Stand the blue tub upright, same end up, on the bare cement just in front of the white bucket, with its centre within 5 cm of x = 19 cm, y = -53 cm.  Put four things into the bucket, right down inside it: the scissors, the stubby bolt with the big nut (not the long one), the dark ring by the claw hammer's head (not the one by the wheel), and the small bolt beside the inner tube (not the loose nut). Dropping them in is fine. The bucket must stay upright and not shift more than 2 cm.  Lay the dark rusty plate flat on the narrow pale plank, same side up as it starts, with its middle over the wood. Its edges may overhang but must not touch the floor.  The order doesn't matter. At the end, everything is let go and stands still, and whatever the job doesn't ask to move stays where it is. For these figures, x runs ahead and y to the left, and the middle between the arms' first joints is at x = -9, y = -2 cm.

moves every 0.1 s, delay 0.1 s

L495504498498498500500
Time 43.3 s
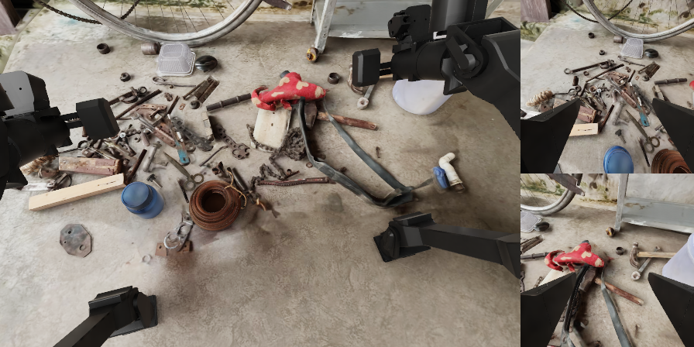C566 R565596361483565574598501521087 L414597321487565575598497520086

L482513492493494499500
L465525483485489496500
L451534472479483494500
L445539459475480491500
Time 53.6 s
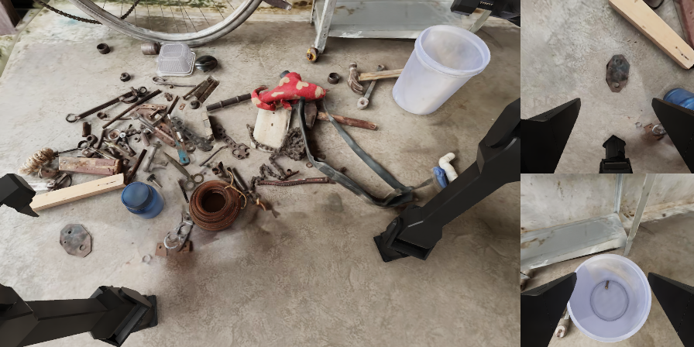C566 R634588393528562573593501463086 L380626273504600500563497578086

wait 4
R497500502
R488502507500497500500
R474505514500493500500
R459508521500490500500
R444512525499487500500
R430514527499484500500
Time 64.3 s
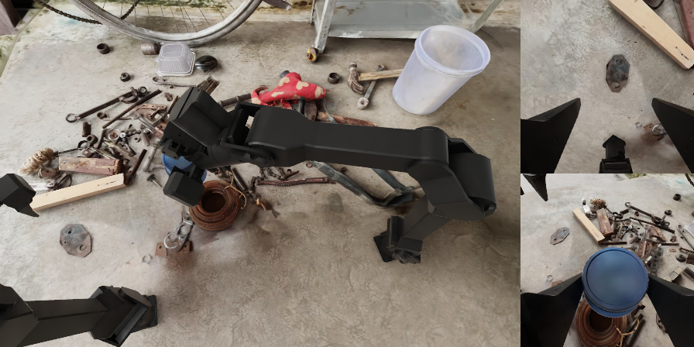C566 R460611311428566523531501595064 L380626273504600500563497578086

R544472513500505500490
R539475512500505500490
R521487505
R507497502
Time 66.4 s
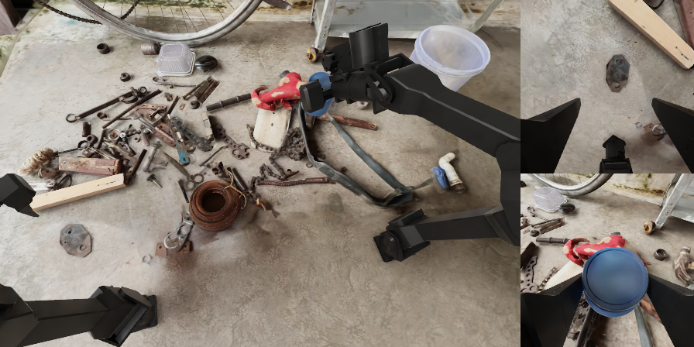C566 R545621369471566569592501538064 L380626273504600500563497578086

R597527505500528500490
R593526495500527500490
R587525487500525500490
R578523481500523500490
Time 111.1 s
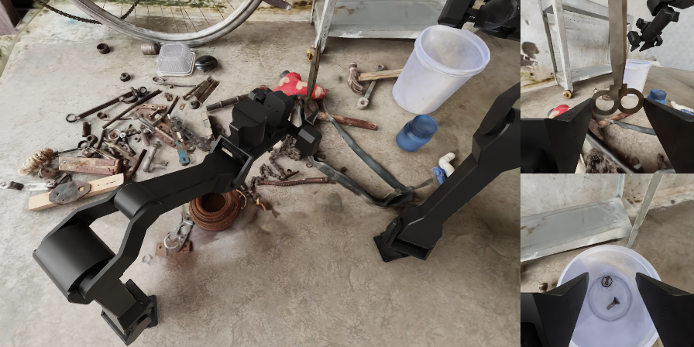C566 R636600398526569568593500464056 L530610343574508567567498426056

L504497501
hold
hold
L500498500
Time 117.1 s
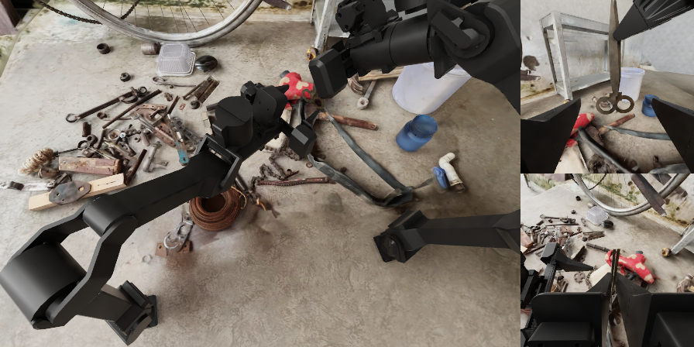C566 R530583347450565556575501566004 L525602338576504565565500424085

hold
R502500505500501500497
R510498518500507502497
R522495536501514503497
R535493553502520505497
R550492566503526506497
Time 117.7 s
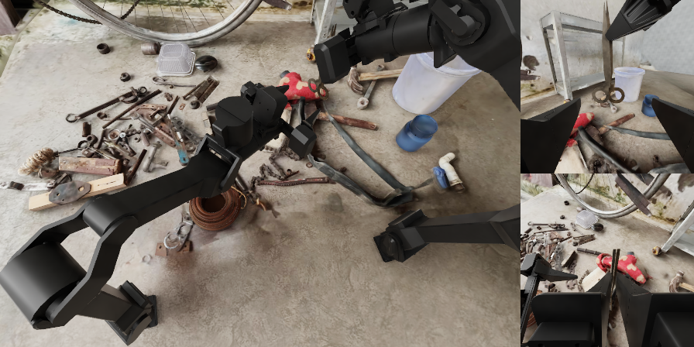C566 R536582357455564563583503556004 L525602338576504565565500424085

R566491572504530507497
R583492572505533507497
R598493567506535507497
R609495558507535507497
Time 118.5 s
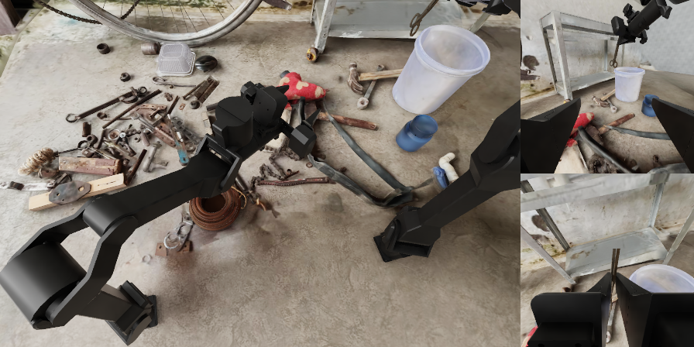C566 R612579400516549586595517473003 L525602338576504565565500424085

R570500502505517502497
R542500500503510501497
R517498499502504500497
hold
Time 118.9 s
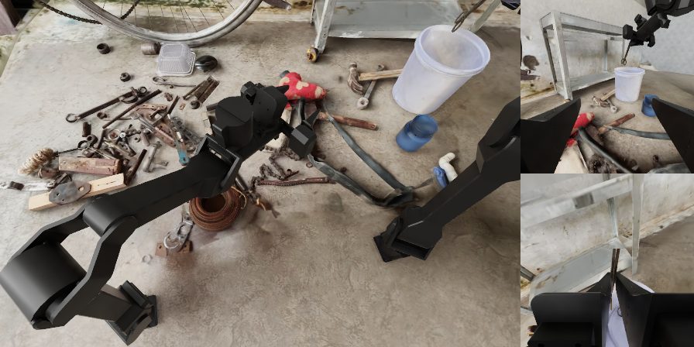C566 R637580401533544583586522454003 L525602338576504565565500424085

hold
hold
hold
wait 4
R499499500500500500540
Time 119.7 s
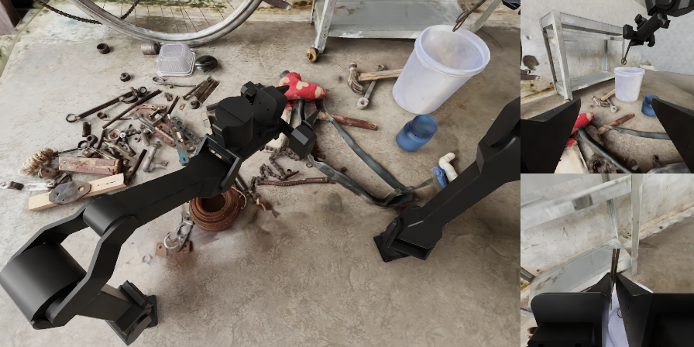C566 R637580401533544584586522454003 L525602338576504565565500424085

R500497500500500500540
R500496500500500500540
R500495500500500500537
R500487501500500501519
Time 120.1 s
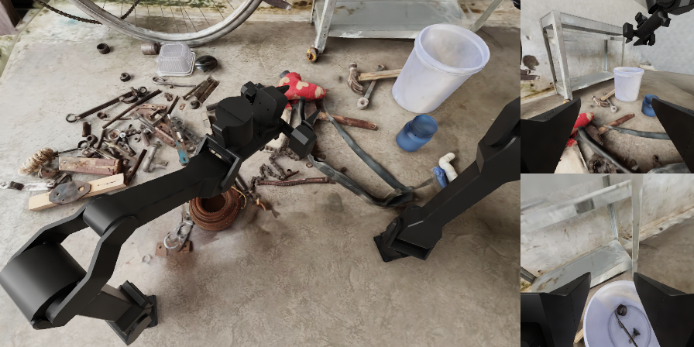C566 R637578401533543584586522455055 L525602338576504565565500424085

R500476500500500500510
R500481500
R501494500
R502502500
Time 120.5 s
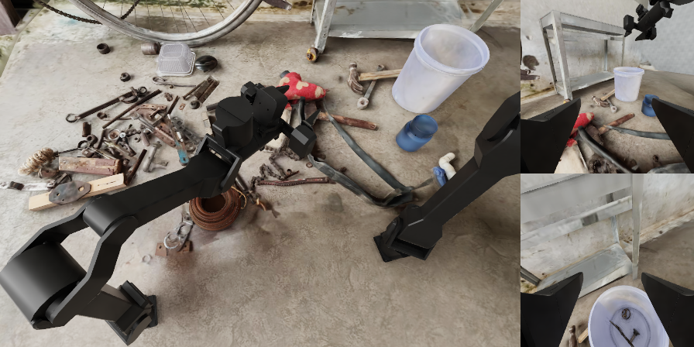C566 R637571401533543584586522455070 L525602338576504565565500424085

R500502500
hold
R501502500
hold
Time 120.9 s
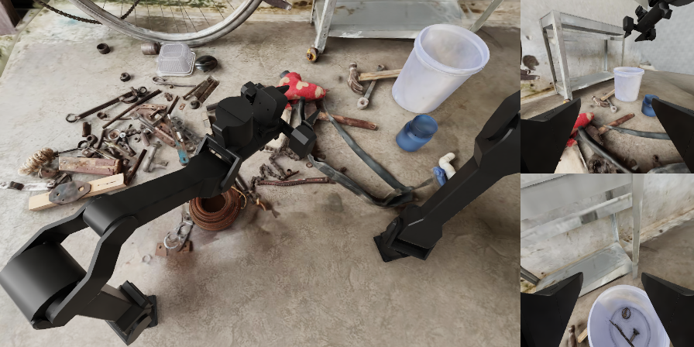C566 R637572401532544584586522455070 L525602338576504565565500424085

hold
hold
hold
hold
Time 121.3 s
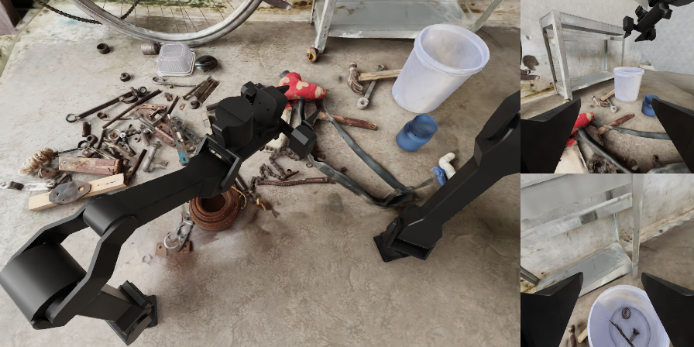C566 R637572401532544584586522455070 L525602338576504565565500424085

hold
hold
hold
hold
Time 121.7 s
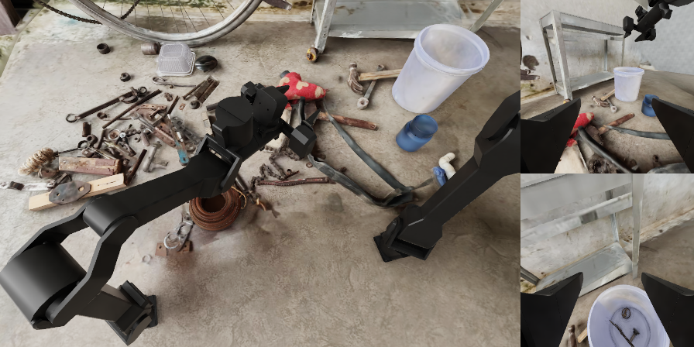C566 R637572401532544584586522455070 L525602338576504565565500424085

hold
hold
hold
hold
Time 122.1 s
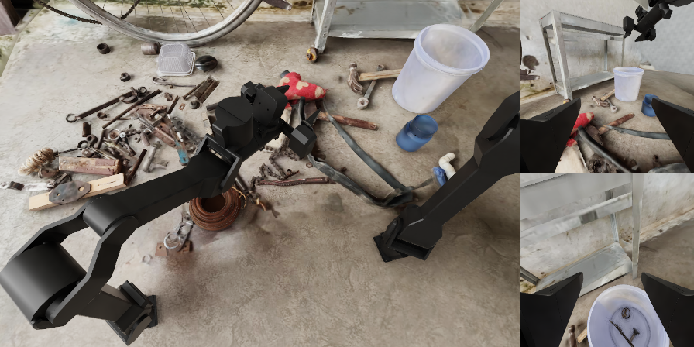C566 R637572401533544584586522455070 L525602338576504565565500424085

done
